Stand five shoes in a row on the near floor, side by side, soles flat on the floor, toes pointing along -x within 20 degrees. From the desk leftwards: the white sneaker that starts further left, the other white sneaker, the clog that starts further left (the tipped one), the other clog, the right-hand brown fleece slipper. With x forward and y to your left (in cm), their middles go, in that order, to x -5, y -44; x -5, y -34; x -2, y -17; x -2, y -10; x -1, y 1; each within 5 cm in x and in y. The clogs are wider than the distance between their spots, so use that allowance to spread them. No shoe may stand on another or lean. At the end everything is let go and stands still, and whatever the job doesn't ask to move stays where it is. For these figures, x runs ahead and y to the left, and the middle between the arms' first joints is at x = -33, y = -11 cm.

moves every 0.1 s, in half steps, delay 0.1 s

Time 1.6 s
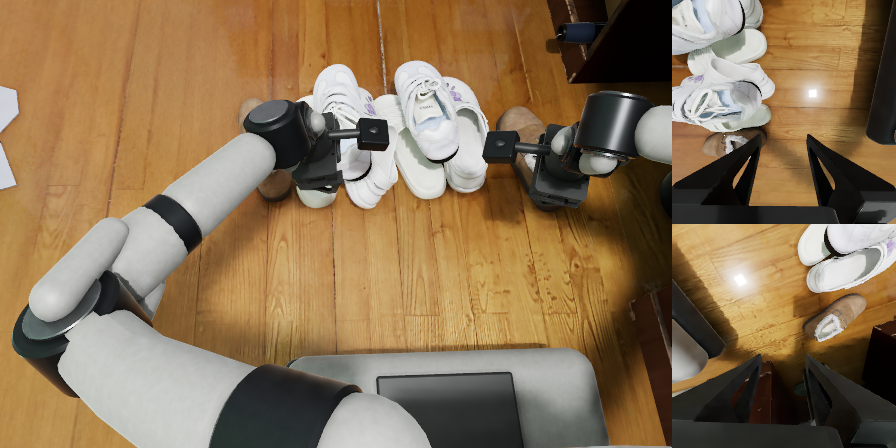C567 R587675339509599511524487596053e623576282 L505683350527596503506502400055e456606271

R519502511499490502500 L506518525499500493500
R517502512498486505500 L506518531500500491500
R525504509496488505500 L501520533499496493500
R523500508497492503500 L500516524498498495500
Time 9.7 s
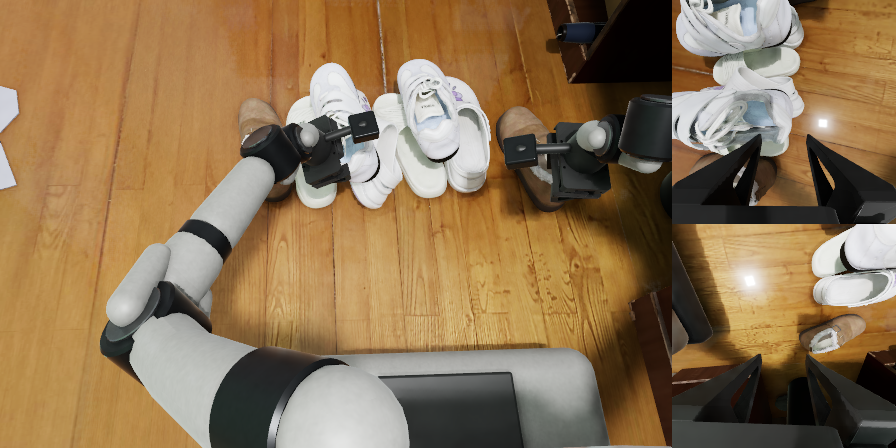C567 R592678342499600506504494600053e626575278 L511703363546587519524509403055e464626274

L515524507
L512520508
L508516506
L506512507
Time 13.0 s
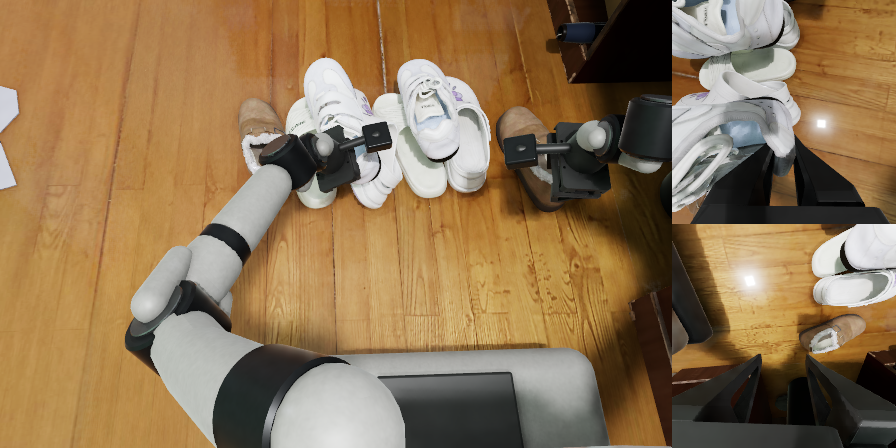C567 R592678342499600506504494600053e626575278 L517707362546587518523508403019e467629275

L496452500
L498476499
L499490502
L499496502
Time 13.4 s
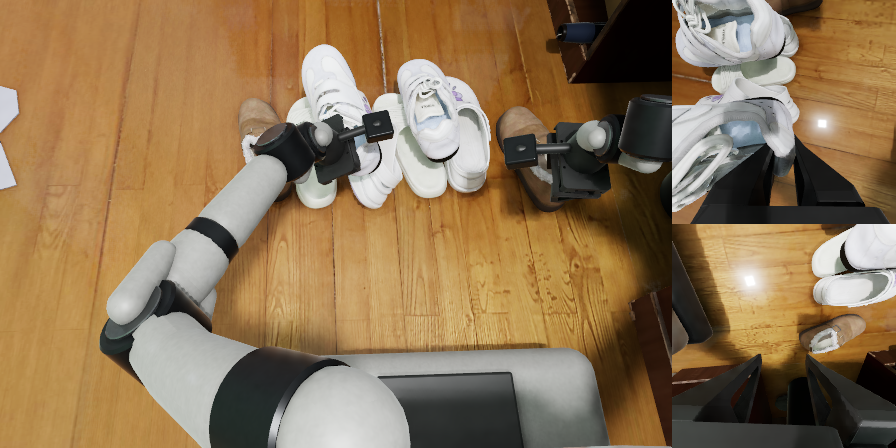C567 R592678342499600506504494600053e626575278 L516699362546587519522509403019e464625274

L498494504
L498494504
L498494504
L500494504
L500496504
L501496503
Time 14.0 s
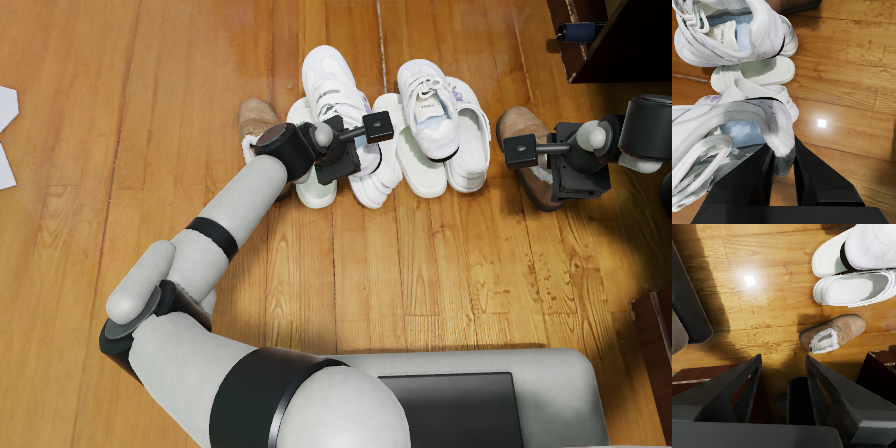C567 R592678342499600506504494600053e626575278 L516699362546587519522509403019e463625274

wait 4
L502500496502506501490
L506500492503510503490
L508500482507520510490
L513498475511530516490
L511496474512534518490
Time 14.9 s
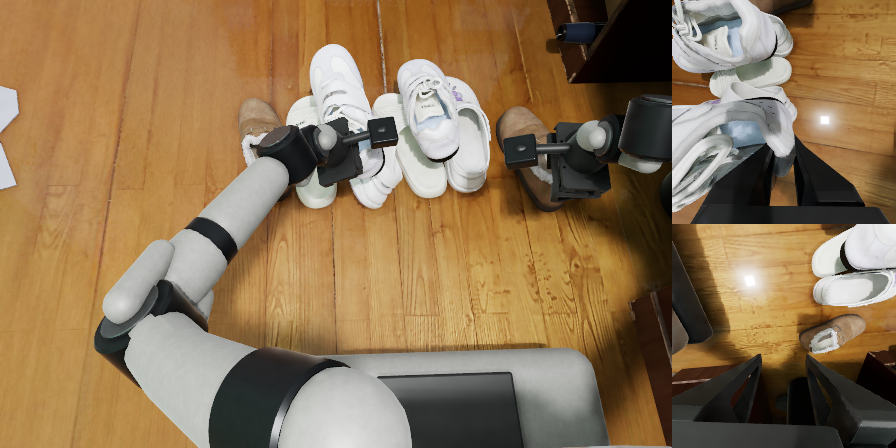C567 R592678342499600506504494600053e626575278 L518699360544588518514513402019e463623273

L511494476512534518490
L509494475512534518490
L510496474512536518490
L509498471512536518490
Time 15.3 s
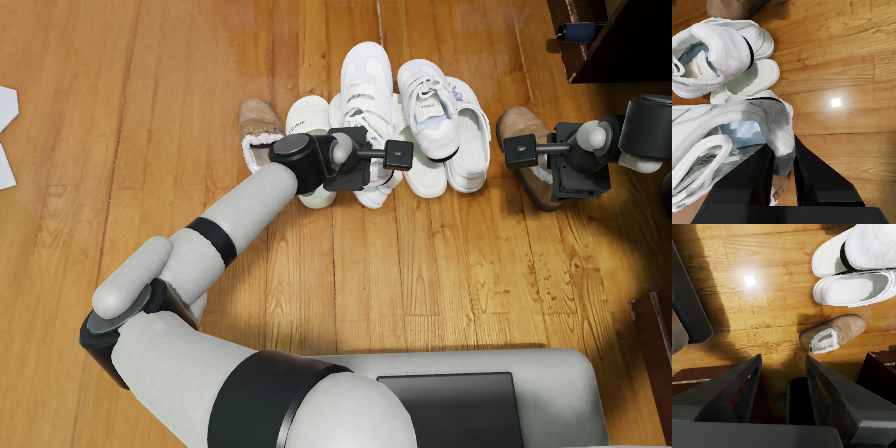C567 R592678342499600506504494600053e626575278 L521698355537591517489523403019e461619273

L507498470512534518490
L508498468512534518490
L508500467512536518490
L508502467511536520490
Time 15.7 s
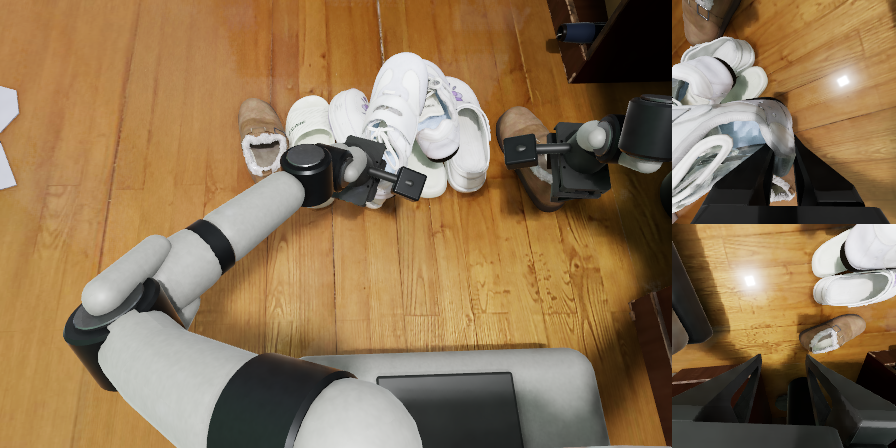C567 R592678342499600506504494600053e626575278 L523697349530594517463528412019e460616272

L507506466511534520490
L507510464509534519490
L508512462506534520490
L509518465504534521490
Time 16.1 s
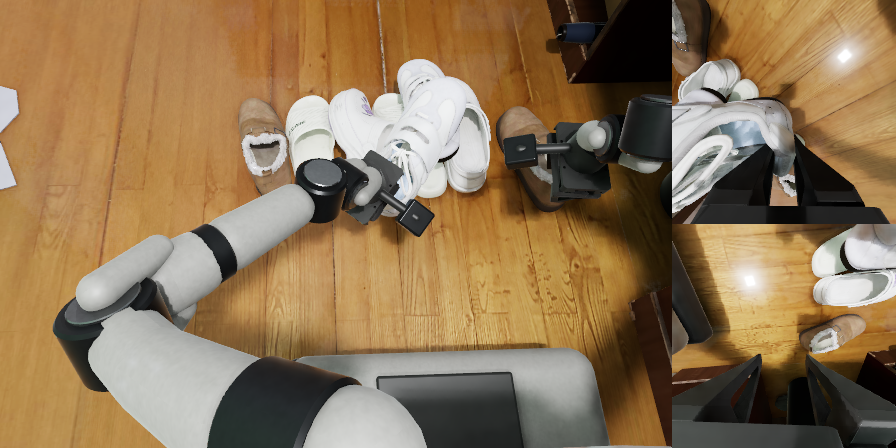C567 R592678342499600506504494600053e626575278 L526698342523596518439528426019e459613272

L510520467504536521490
L511526470502536521490
L511532470499534522490
L511538476498532525490
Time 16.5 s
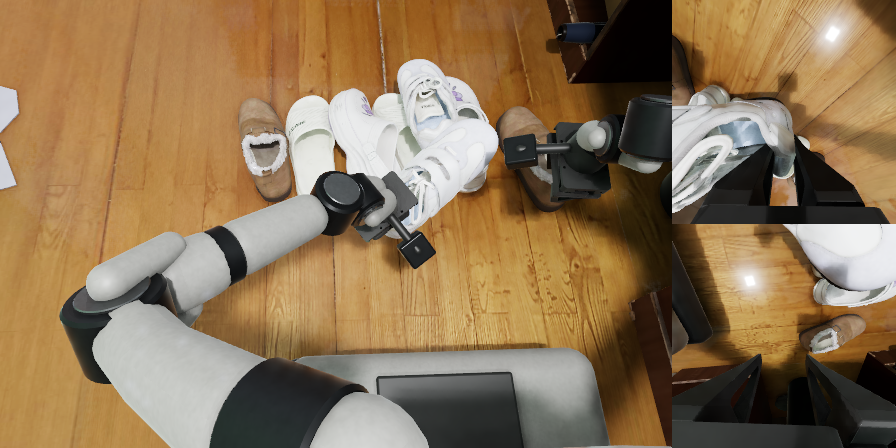C567 R592678342499600506504494600053e626575278 L528702335514598516419520444019e461612274

L511540476498534525490
L515544481496534524490
L514548482493532525490
L515550485491532525490
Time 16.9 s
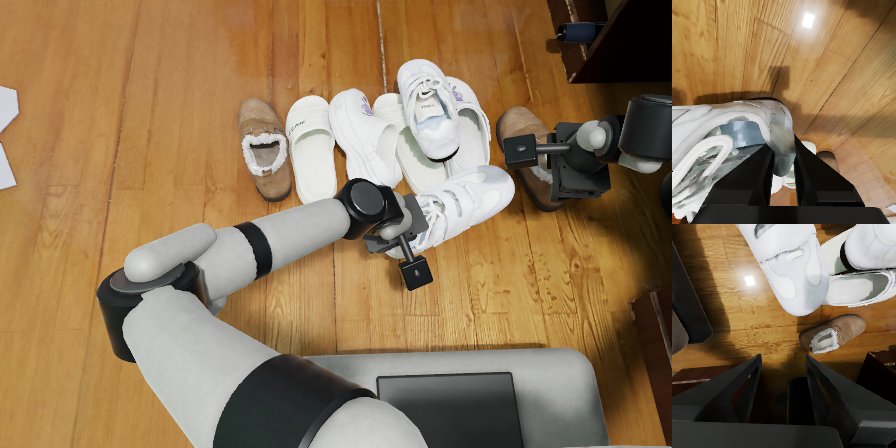C567 R592678342499600506504494600053e626575278 L530710331501599512407505464019e467615278

L514552482491532525490
L514554482492530523490
L514550482493528521490
L512540483493522515490
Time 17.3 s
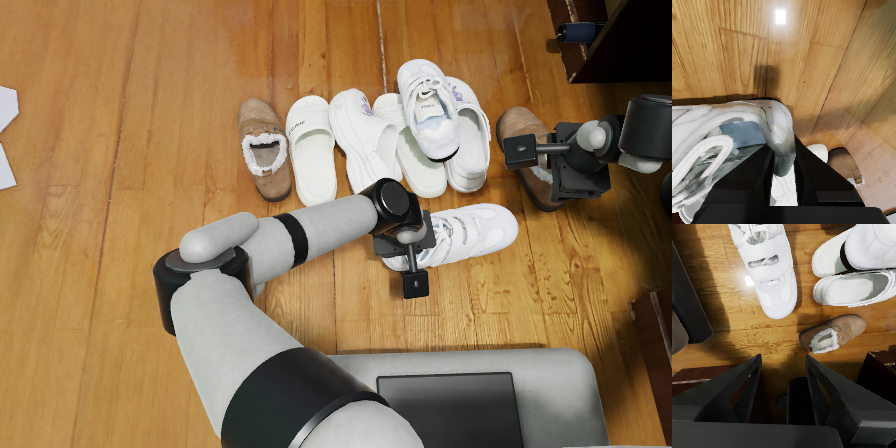C567 R592678342499600506504494600053e626575278 L532719330487599508402489485019e477619283

L508532486495514511490
L503530488496510509490
L500528491499508508490
L499524488499508508490
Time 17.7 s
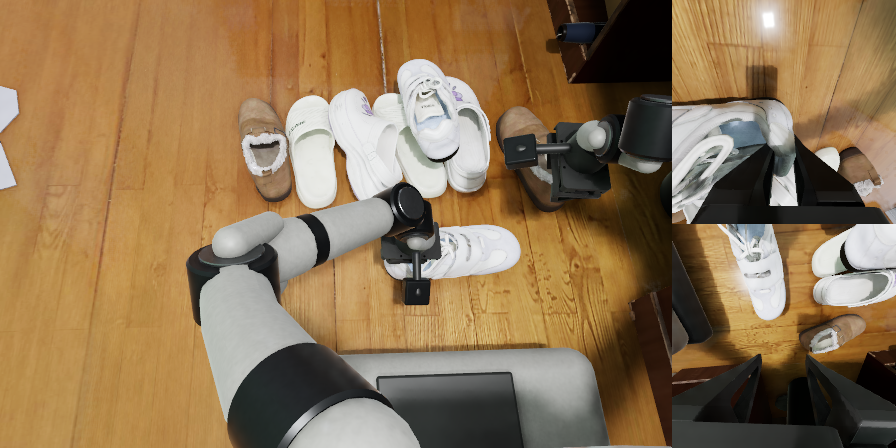C567 R592678342499600506504494600053e626575278 L534724329482598507402483495019e482622285

L499522487497506507490
L501518487498504505490
L498516490
L494518493
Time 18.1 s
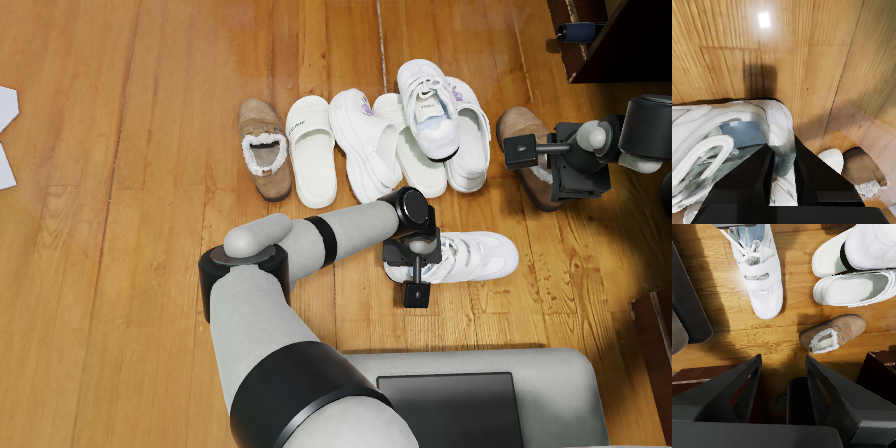C567 R592678342499600506504494600053e626575278 L535727328481598507402481498019e485624286

L494520493498502504490
L497518492
L500512491499502502529
L503508493499502502529
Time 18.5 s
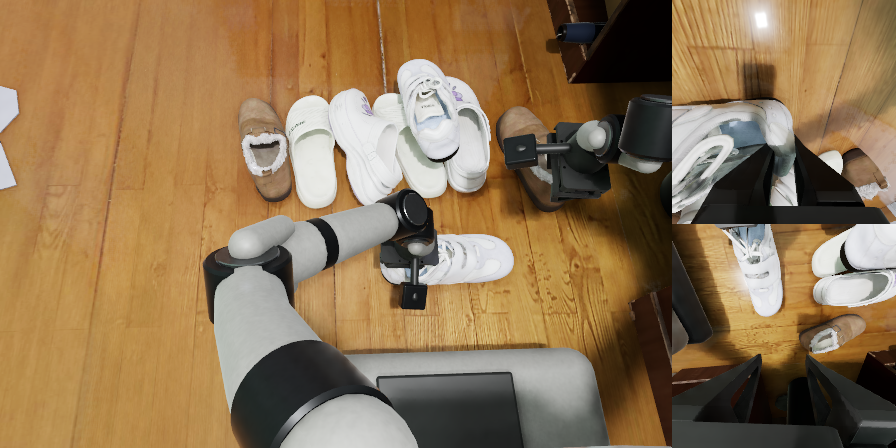C567 R592678342499600506504494600053e626575278 L534729328479597507402479498021e486625286

L501506494499502502525
L498508495499502502506
L494508493
L496506494
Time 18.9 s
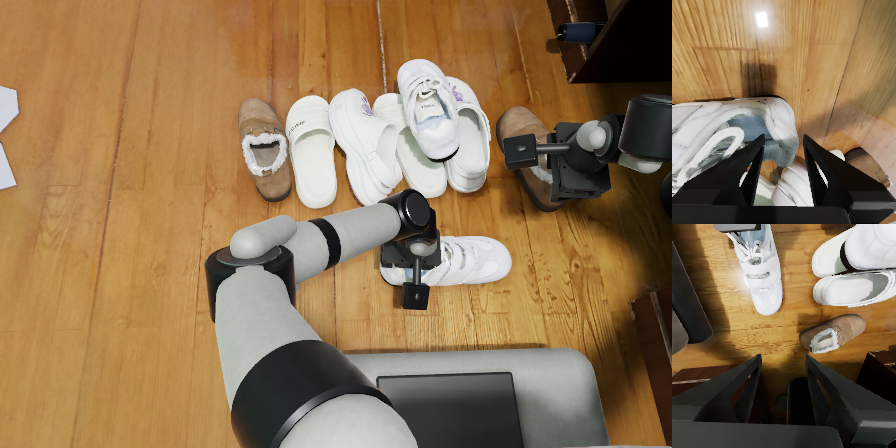C567 R592678342499600506504494600053e626575278 L535729328479598508402479499047e486625286

L496506494
L497504497
L496502498
hold
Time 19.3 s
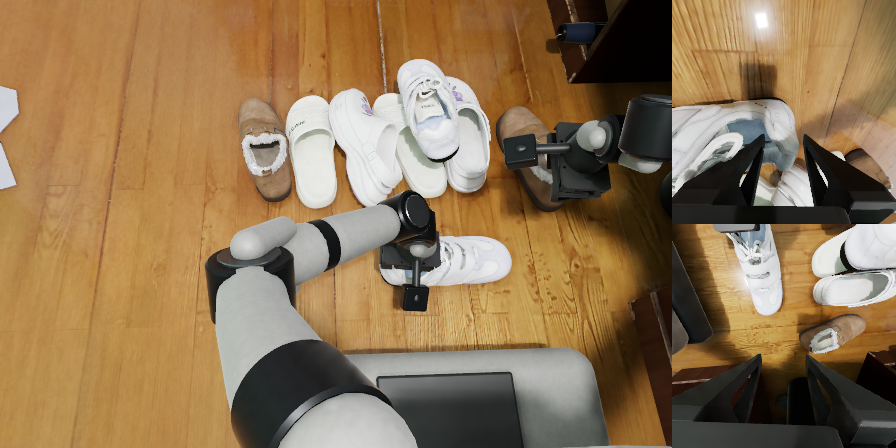C567 R592678342499600506504494600053e626575278 L535729327479598507402479499047e486625286

hold
L501490498
L505480498
R494506499502494501500 L507454499
R486512498502488501500 L503436499501498498500
R473522492503478499500 L482430501501492494500
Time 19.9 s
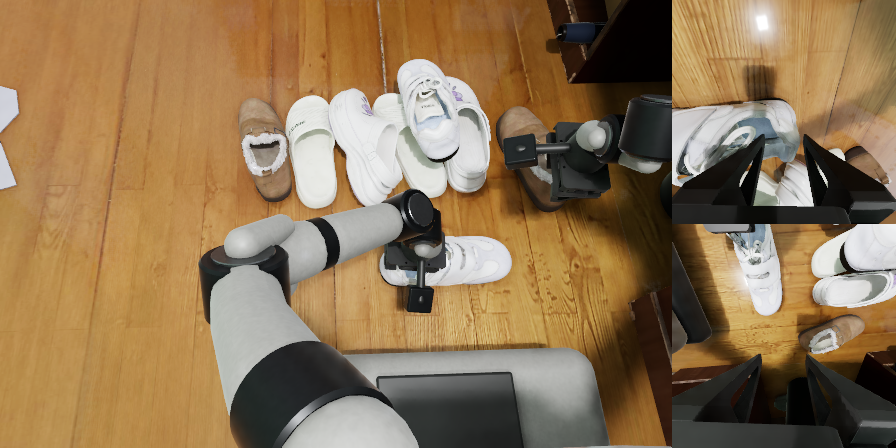C567 R591678342499600507503493600053e626575279 L537724326480598507402480501047e483623285

R464528488503472499500 L459434499500488491500
R463522490502476501500 L455454502499490493500
R462522487502478501500 L449462501500490491500
R464524486504476500500 L448462494499490487500
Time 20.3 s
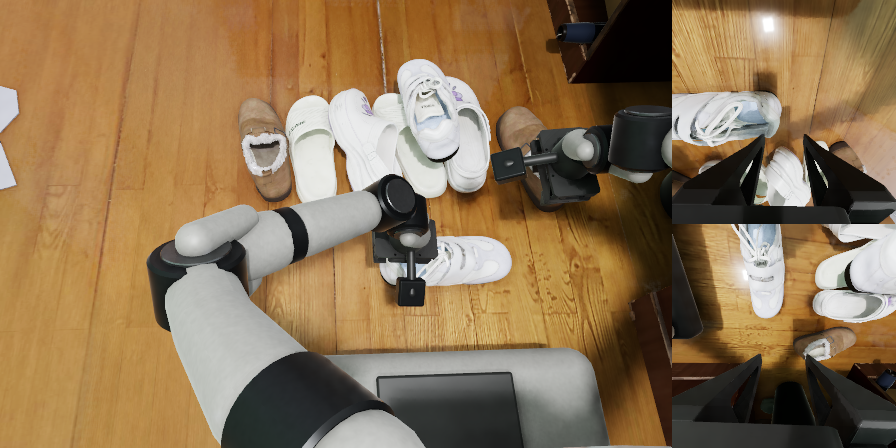C567 R587681342499600509488490599053e624575280 L530714325485599505401485496047e474614283

R457526483504472500500 L435456497499488487500
R467518485502482501500 L451470502500492491500
R469516486502482501500 L454472499500492491500
R466520487503476499500 L456464496498492486500
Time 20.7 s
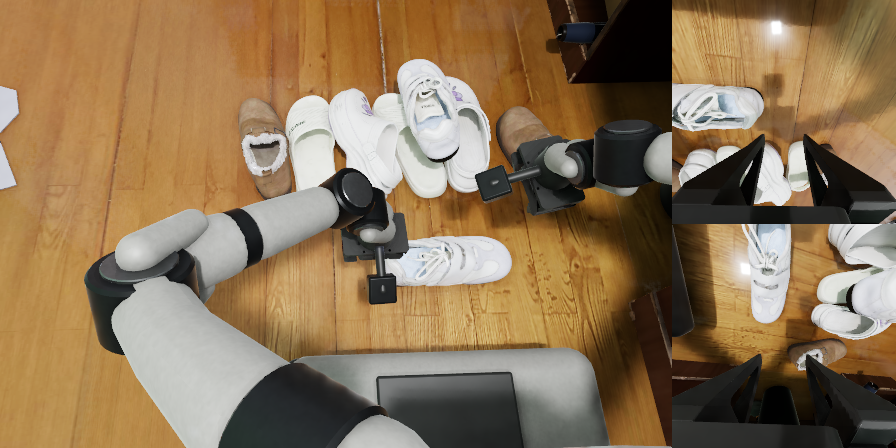C567 R582684340499599512474488596053e623576281 L520708324492600504401492490047e465607277

R460524482503472499500 L437456498498490486500
R466516487502482501500 L447468505501492494500
R470516484503482499500 L454470499501492494500
R468518484503478499500 L459464495499494487500
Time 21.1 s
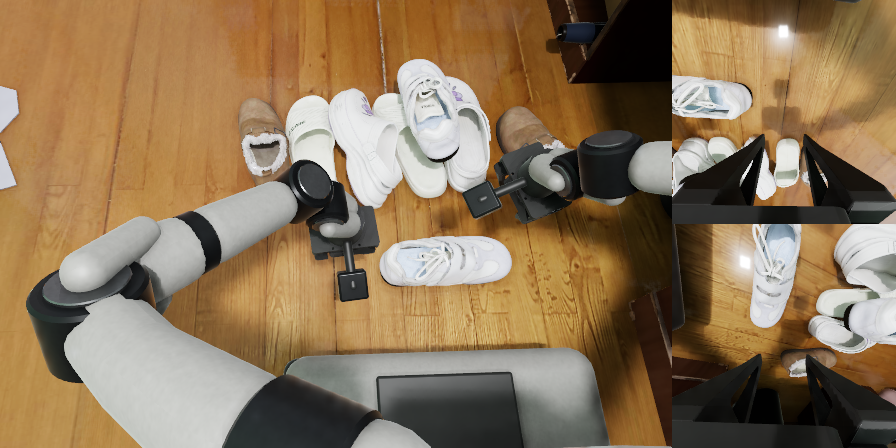C567 R578687339499599515461486591053e621577283 L509702323498600503401499485047e459600272

R459522479503472499500 L438458496499490487500
R466514487502482501500 L449468506501490492500
R470516484502482501500 L456470500500492491500
R466518483503476499500 L453464497499494488500
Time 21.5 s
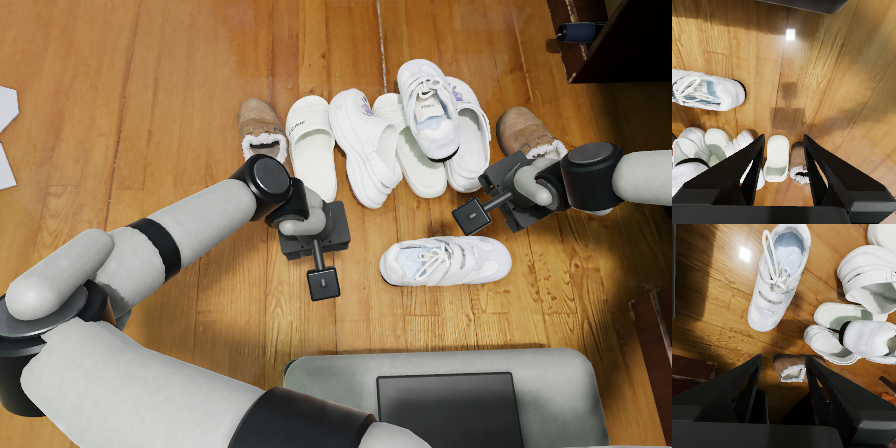C567 R573689337498599517449485585053e618578284 L500697321505600502402506481047e454595265

R460522478503472499500 L435456499499490488500
R466516483502482501500 L452468505501490492500
R468516484500482500500 L457470503501492492500
R469520482501476498500 L453464497499494487500
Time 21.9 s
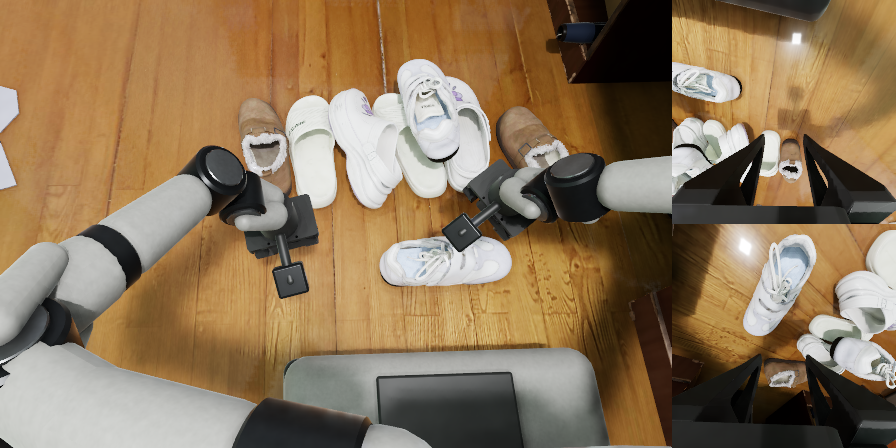C567 R568691335498598519438484577053e615579286 L490691320512599501403512477047e452590260

R461524478503474499500 L434458501499490487500
R472516485502482501500 L447468505501490494500
R472518483500482500500 L458470501501492492500
R468520484503478499500 L457464498501494487500
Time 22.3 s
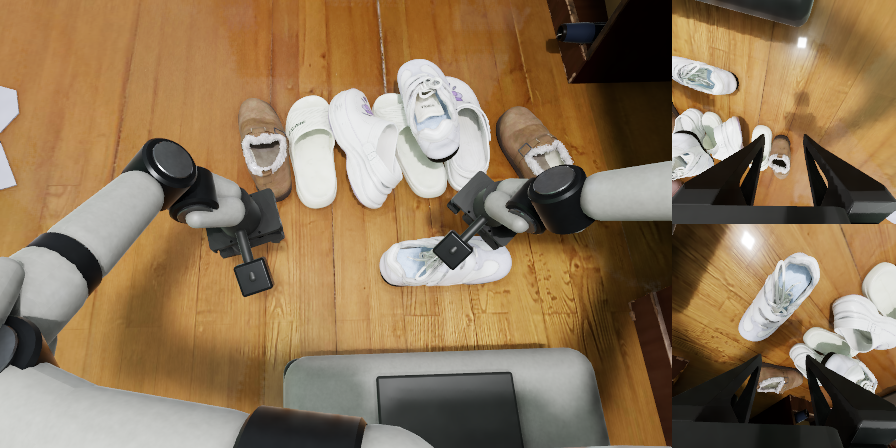C567 R562694332496598520427484567053e612580288 L479686319518598500405518472047e450587256

R461522480503474499500 L432460500500490489500
R471518482500482500500 L449474497499492493500
R472518485502482501500 L458476496499494493500
R468522484503476499500 L453470497500494489500
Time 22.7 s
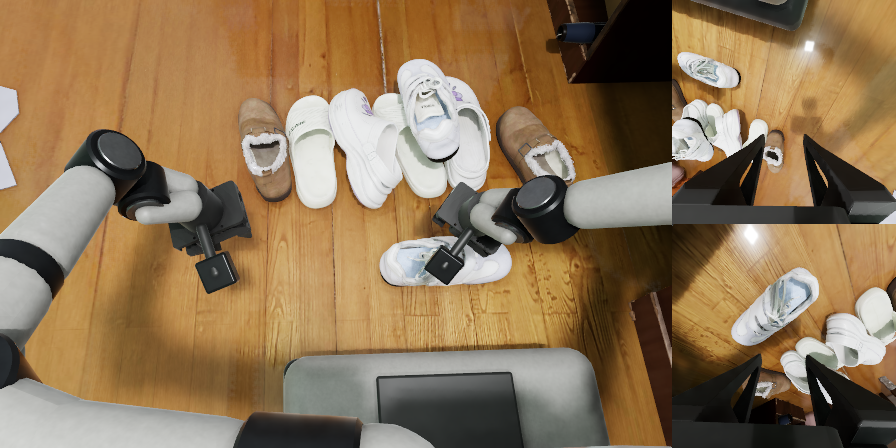C567 R557697330495598521419484556053e609582290 L470679318525597500408524468047e449584253

R460526476503472499500 L439466499500490489500
R450528474503468499500 L445474495499492493500
R448534470505464498500 L461480494499494493500
R447538467506460496500 L484490497
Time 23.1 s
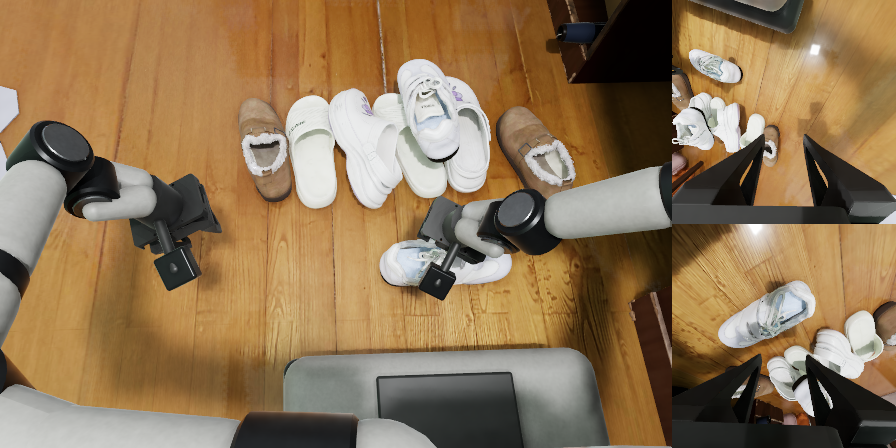C567 R550701327493597524409484538053e604584292 L459673318531595501412529464047e448584252

R449536466506462496500 L496496500
R463522479503476499500e492526508
R471520482503478499500e498528505
R477524483503478497500
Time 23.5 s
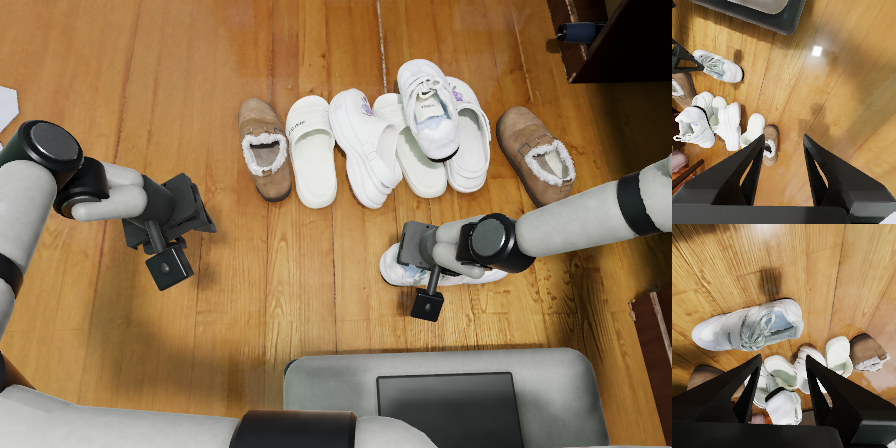C567 R542706323489596527402485515053e598588294 L458673317532595501412531463047e448584252

R482526481502478495500
R482518481499486497500
R482516486501486498500e501520503
R489518491503484497500e505524502
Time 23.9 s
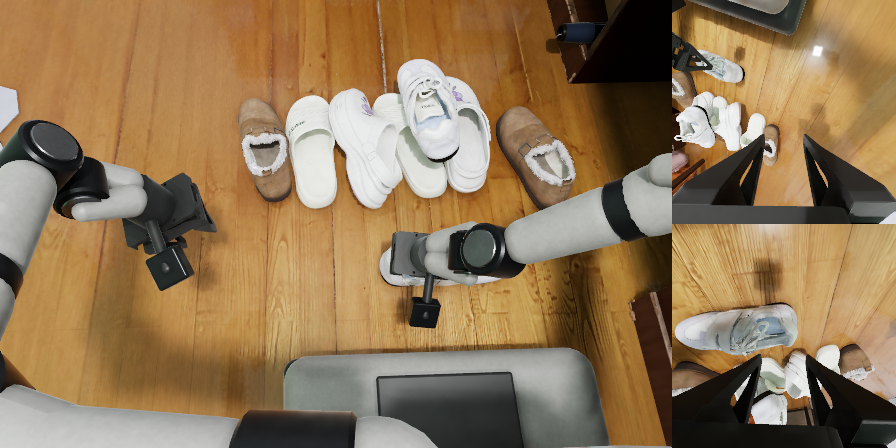C567 R539709322488595528401487503053e596591295 L458673317533594501412531463047e448584252

R490520487501488498500
R494514495501490498500
R495512496501490498500
R491512490499492497500
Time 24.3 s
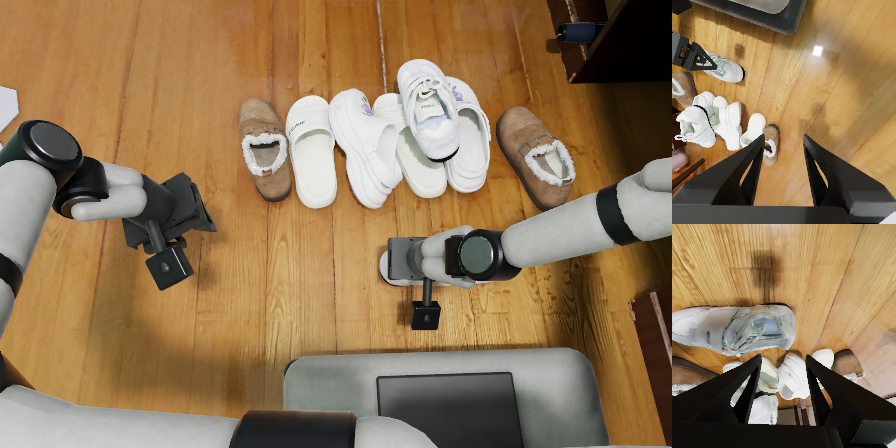C567 R538711322487595530401488495053e596594295 L458673318533594501412531463047e448584252

R492514488499490497500e508520501
R492514492501488498500e511522500
R495514491500492500500
R506510496
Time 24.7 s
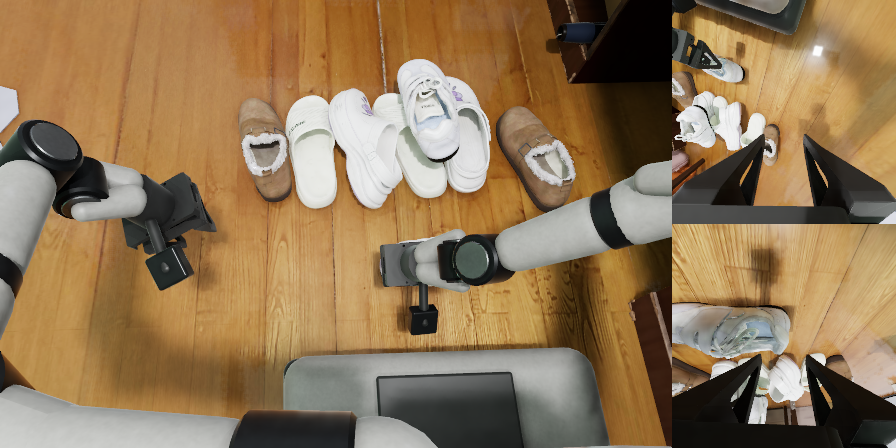C567 R535713320486594530401489488053e596596295 L458673318533594501412531463047e448584252

R503506497
R502504495
R502504496
R502504496
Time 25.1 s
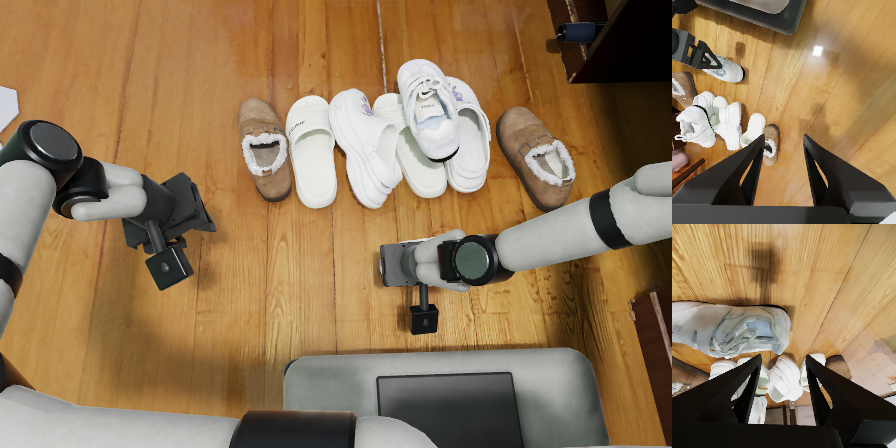C567 R535713320486594530402489486053e596597295 L458673318533594501412531463047e448584252

R501504498
hold
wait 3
R499514506
R498526514
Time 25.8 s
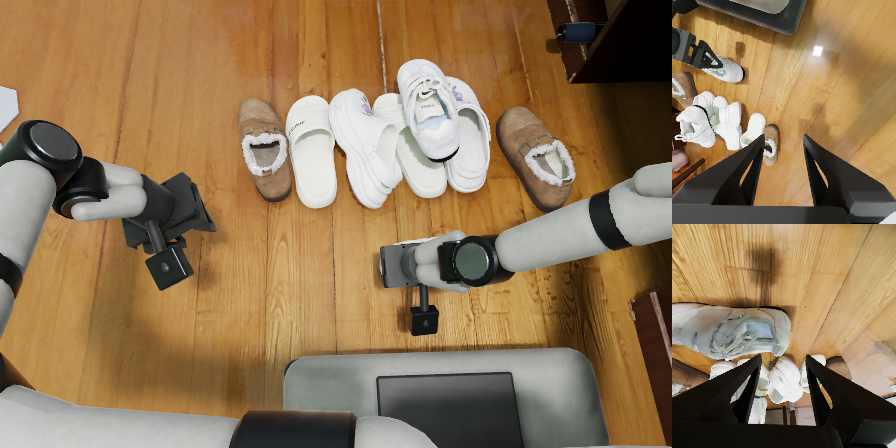C567 R536714321486594530401490487053e596598295 L458673318533594501412531463047e448584252

R492544523
R479554521
R475554513
R473546507
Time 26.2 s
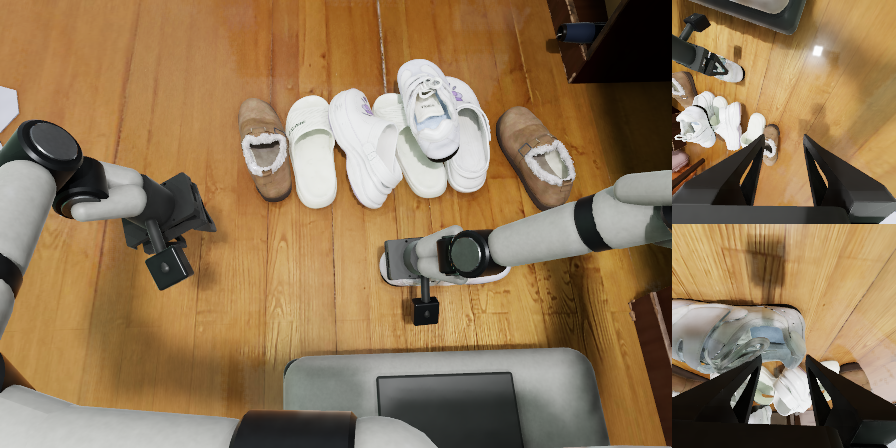C567 R538724327489595531401492488053e594605295 L458673318533594501412531463047e448584252

R473534501e491544496
R478524501e497536497
R486514498497500501460
R497504501499500497460
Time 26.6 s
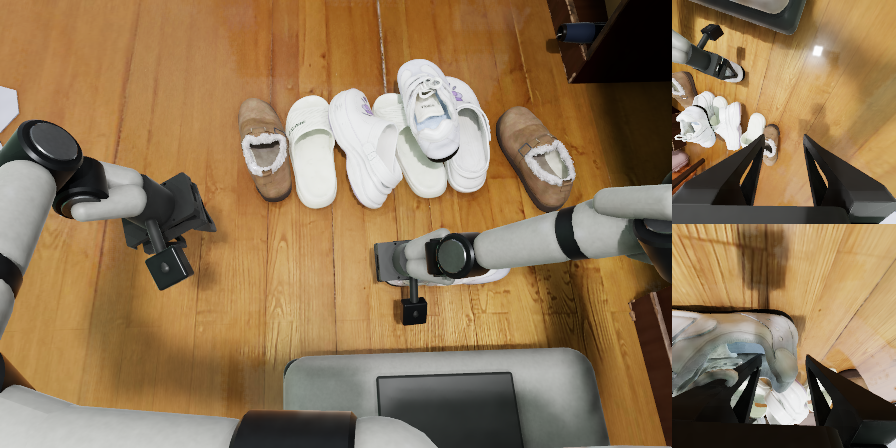C567 R535731328486595530401490487046e592613295 L458673318533594501412531463047e448584252

R494498499500500500460
R496498500500500500478
R495496502502500501480
R495496502502500501480
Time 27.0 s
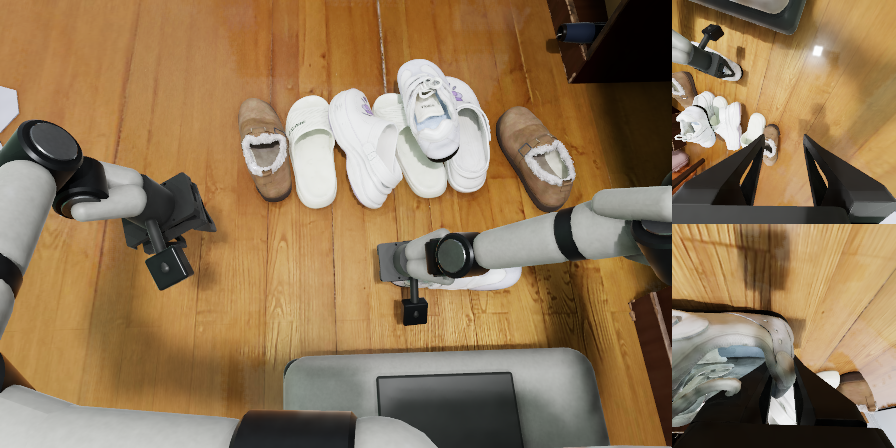C567 R535731327487595529401490487020e592613295 L458673318533594501412531463047e448584252

R496498500500500500480
R497480503
R497464501
R498452504
R505448513
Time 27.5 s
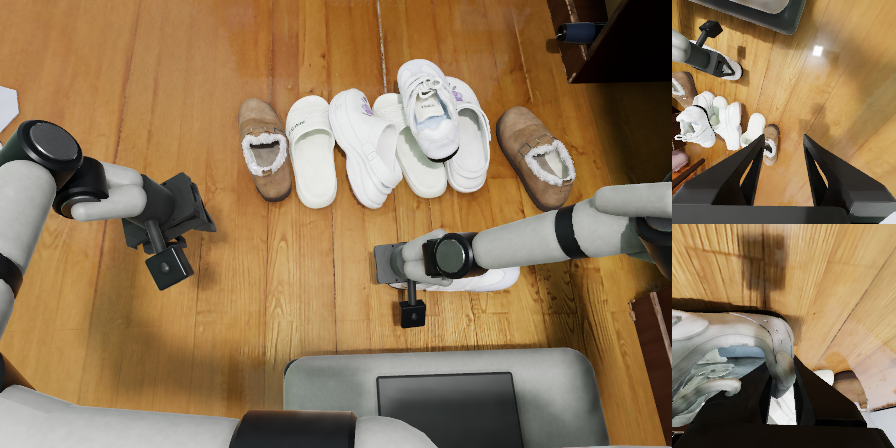C567 R533728325486595528402490485020e592611295 L458673318533594501412531463047e448584252

R511466516
R505484513
R502494505
R500496504
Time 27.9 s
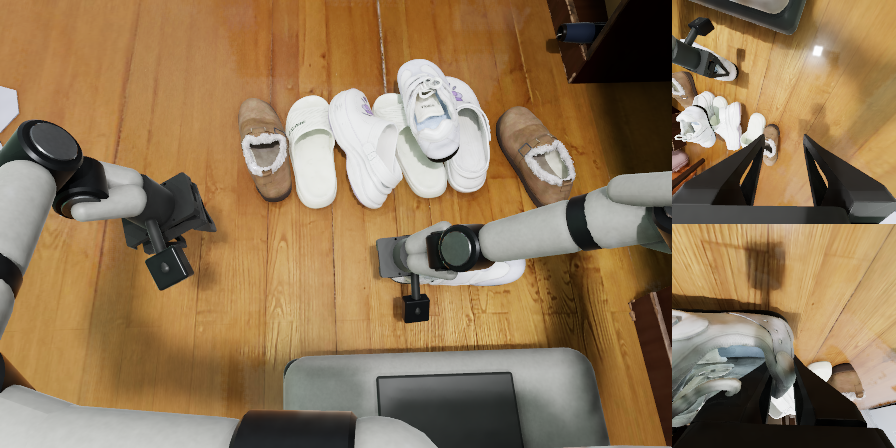C567 R534723327487595529401491486020e593607296 L458673318533594501412531463047e448584252

R500496504
R500496504
R500496504
R500496504
R500496504
R500496504
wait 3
R513500501500506500490
R525502502502510501490
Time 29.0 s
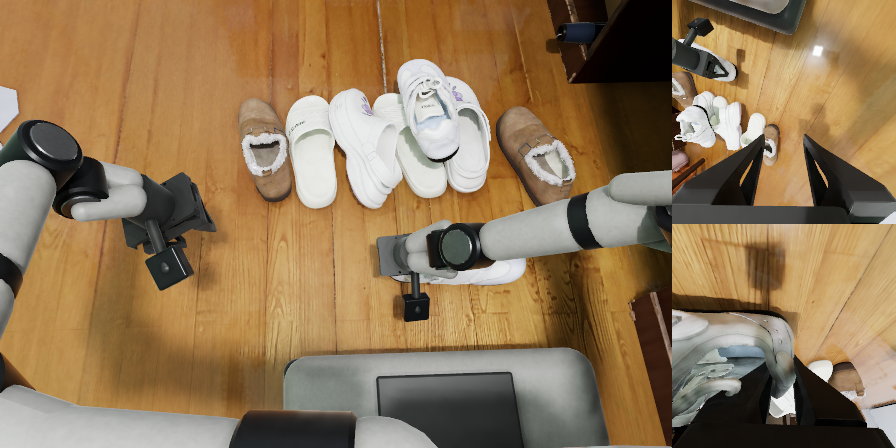C567 R534722327487595529401490487020e594606296 L458673318533594501412531463047e448584252

R551504508502520501490
R573506508500528500490
R557506504500520500490
R557506504500520500490
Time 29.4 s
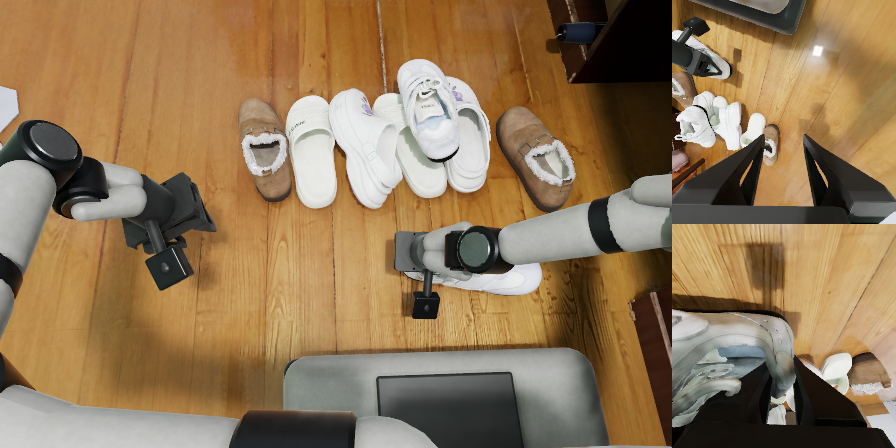C567 R543722329490594532401489501020e600606295 L458673318533594501412531463047e448584252

R564506504499526502490
R556506503499524502490
R562508508501524503490
R561508501500528504490
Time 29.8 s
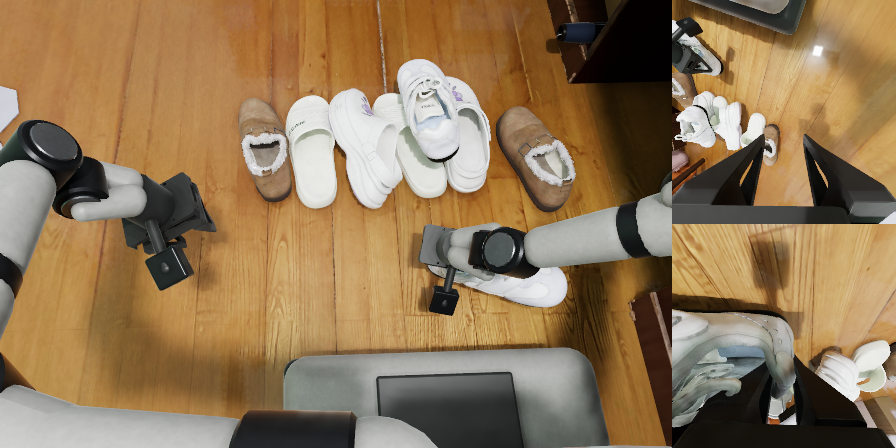C567 R555723331496594534402489518020e606605293 L458673318533594501412531463047e448584252

R551508499498524504490
R557510499498522504490
R558508502500526504490
R552508501500524504490
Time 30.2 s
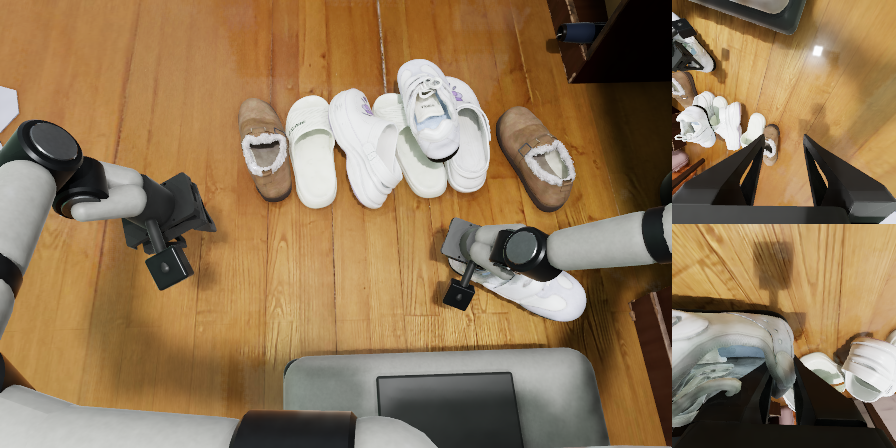C567 R567723333501594535407488535020e612605291 L458673318533594501412531463047e448584252

R557510499500524504490
R559508500500526504490
R553508499501522503490
R558508502501524503490
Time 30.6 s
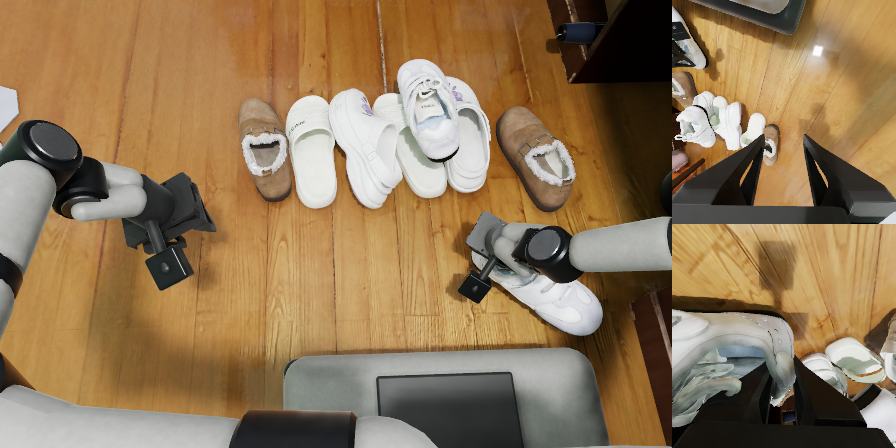C567 R579723335506594535415487551020e617605289 L458673318533594501412531463047e448584252

R558508502500528504490
R554508502500522504490
R558510502501522503490
R563512502500528504490
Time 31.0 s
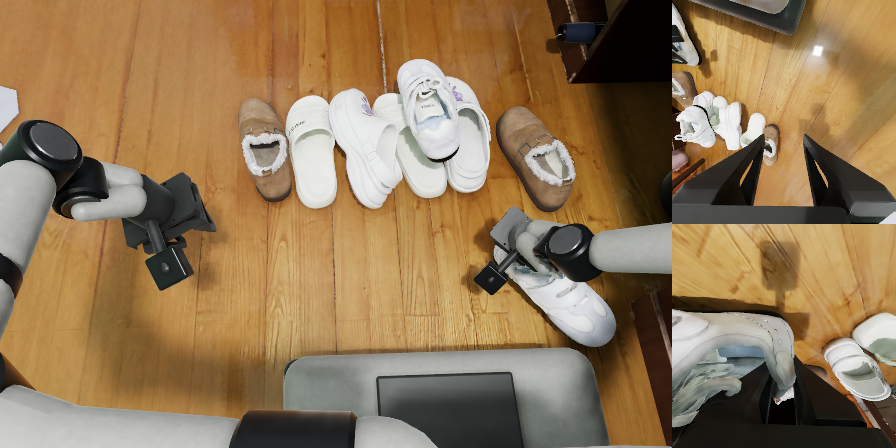C567 R590724336510594533426485565020e622605286 L458673318533594501412531463047e448584252

R559510505501524503490
R568510504502524501490
R568510504504528502490
R558510502504524502490
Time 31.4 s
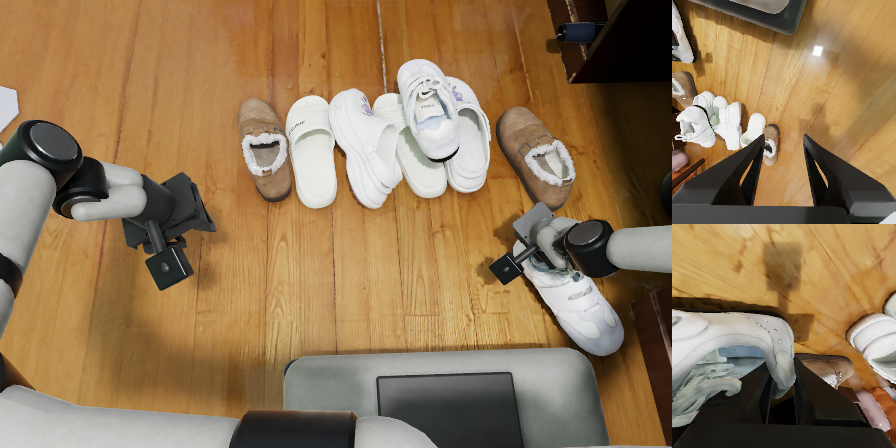C567 R601724338514594532439483577020e626606284 L458673318533594501412531463047e448584252

R563510502502524501490
R568512504501528503490
R561510505502522501490
R559512500502520501490
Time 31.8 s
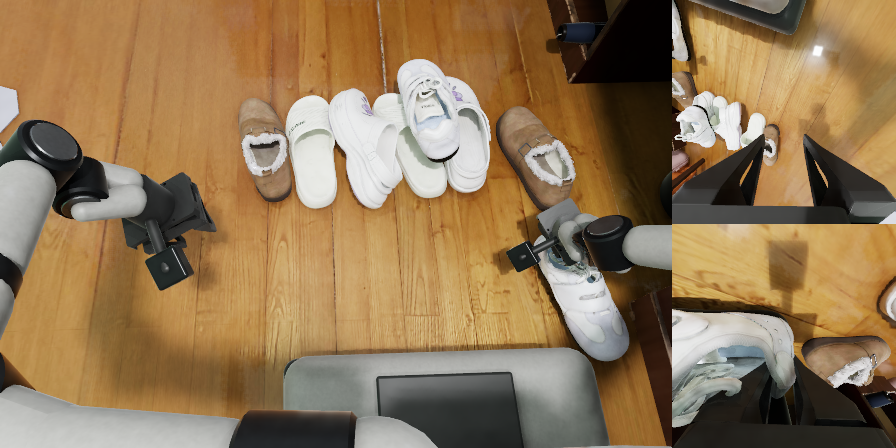C567 R613725339519594530454482587020e629607282 L458673318533594501412531463047e448584252

R548512500501520503490
R545512498501518503490
R537512495502514501490
R528514495502510501490
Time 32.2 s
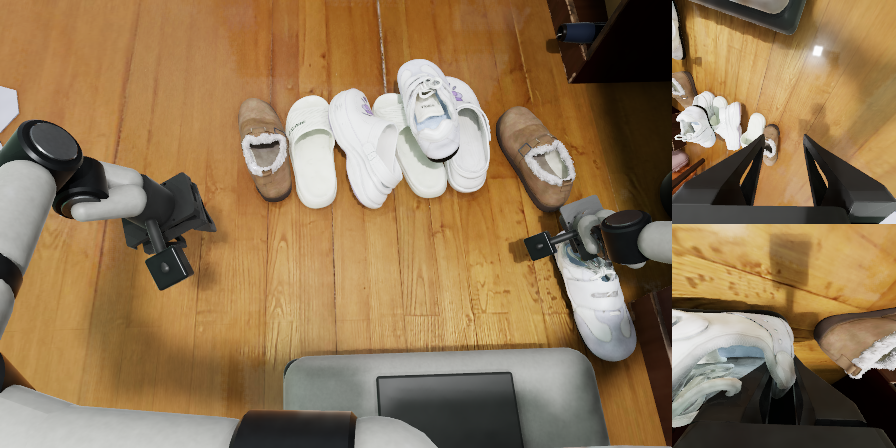C567 R622726341522593528466481592020e630608281 L458673318533594501412531463047e448584252

R522516495499506502490e495508502
R520516496500506500490
R513516495
R502514496501502503490
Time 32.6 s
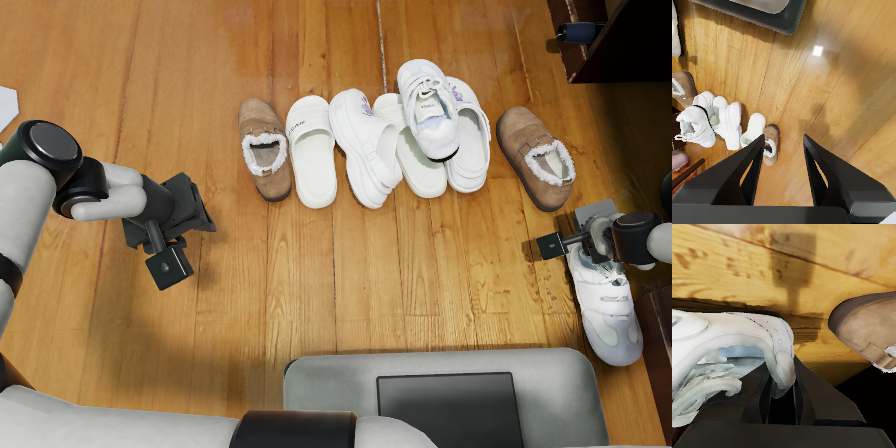C567 R629728340525593526473481594020e631609280 L458673318533594501412531463047e448584252

R498512499
R501514498
R500518496
R494520493
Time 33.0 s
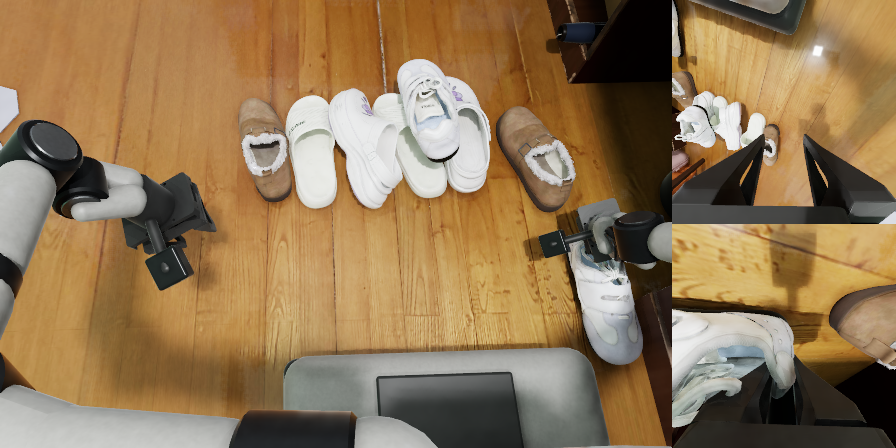C567 R631728340526593526475480595020e631610280 L458673318533594501412531463047e448584252

R492514494
R490510498
R491508500
R491508500
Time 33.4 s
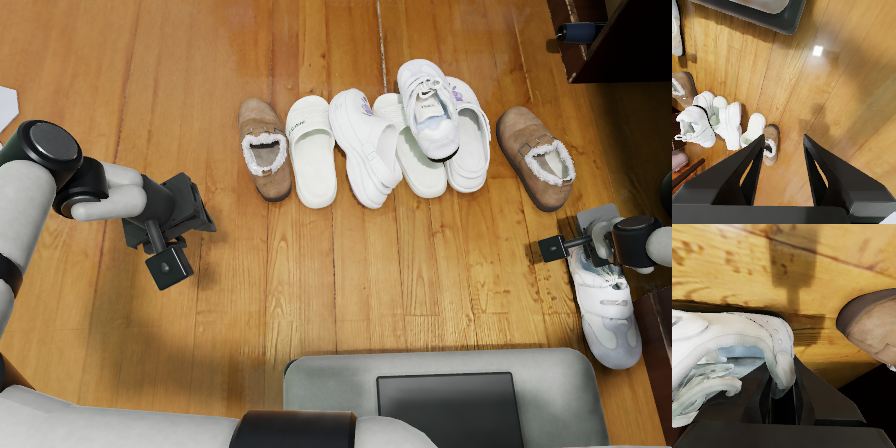C567 R631730339526593525475481595020e630611280 L458673318533594501412531463047e448584252

R491506500
R492506499
R495506498
R498504499
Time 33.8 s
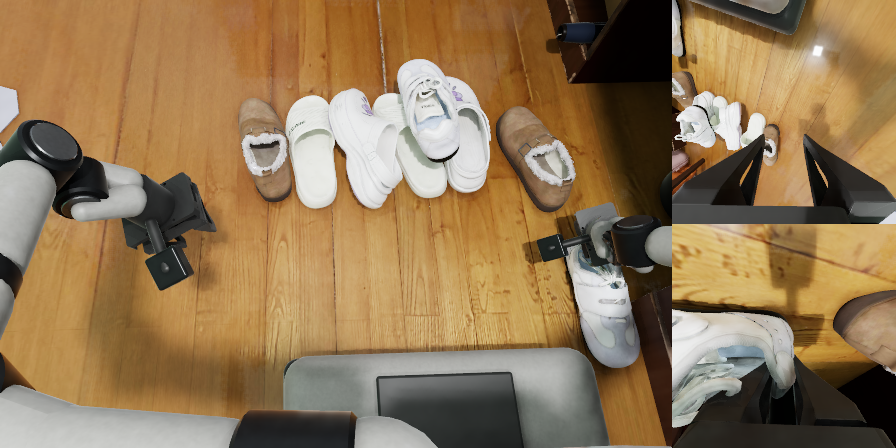C567 R630730339525593526475480595020e630611280 L458673318533594501412531463047e448584252

hold
hold
hold
R501500498500500500526
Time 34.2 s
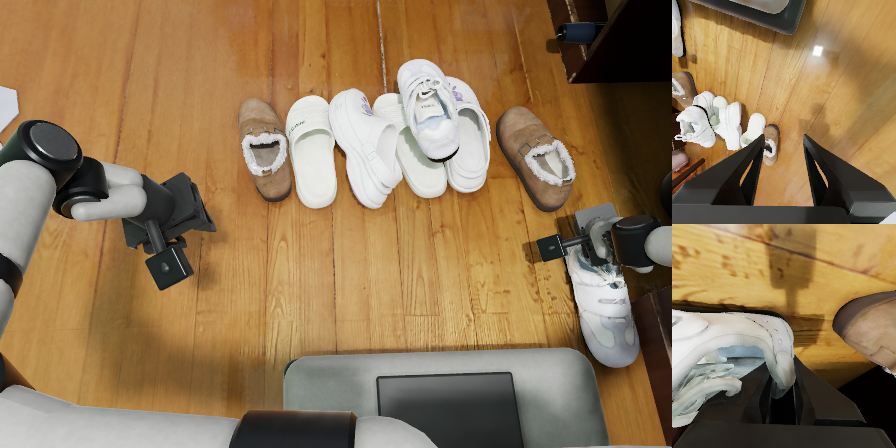C567 R630731339525593526475480595020e630612280 L458673318533594501412531463047e448584252

R500500500500500500526
R500500500500500500522
R498500499500500500505
hold
